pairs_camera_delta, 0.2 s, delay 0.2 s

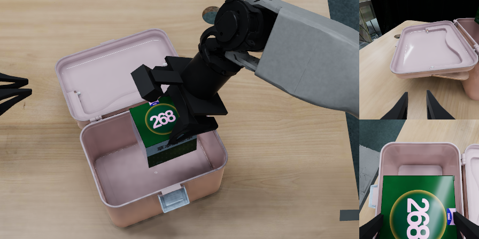R -21 2 857, -52 59 62, -39 -81 44, 66. L -271 -55 968, 89 -22 40, 38 83 -41, 21. Camera 959, 0 -46 -89

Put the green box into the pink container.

R: position x=+1 y=-3 z=-1 rotation rx=+0.9 ry=-0.3 rz=+0.0 grip=-5 | L: position x=+2 y=-9 z=-1 rotation rx=+0.0 ry=+2.5 rz=-1.2 grip=-16
